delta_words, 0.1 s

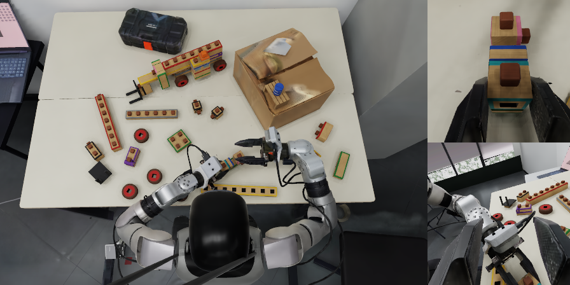R 63 818 249, -100 -1 0, -1 27 96, 45. L 20 992 247, 73 50 46, 53 1 -85, 31. Camera 1034, -1 95 32, 100 1 0

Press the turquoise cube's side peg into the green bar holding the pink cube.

R right 0 open 1 L left 3 down 12 near 2 tipnear 1 tipleft 1 close 31
